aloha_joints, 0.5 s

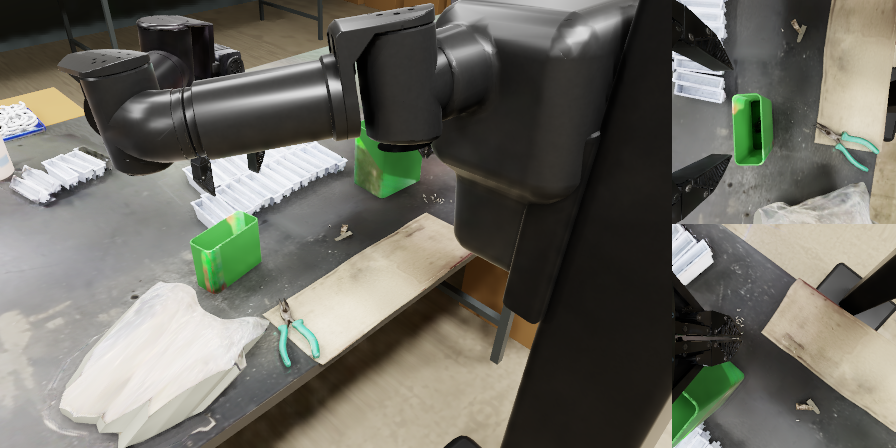R joints -75 -67 88 -136 14 26 83, 324 -198 169, 0 0 -100, 73 68 0, 2. L joints -82 59 -85 -100 -11 -37 -84, 413 240 192, 0 0 -100, -21 98 0, 103. Camera -404 630 740, 64 -50 -58, -62 -79 0
[-1.435, 1.036, -1.483, -1.740, -0.190, -0.650, -1.470, 1.00, -1.304, -1.173, 1.533, -2.374, 0.243, 0.456, 1.455, 0.02]

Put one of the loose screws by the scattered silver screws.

[-1.435, 1.036, -1.483, -1.740, -0.190, -0.650, -1.470, 1.00, -1.206, -1.225, 1.574, -2.040, 0.300, 0.107, 1.260, 0.00]
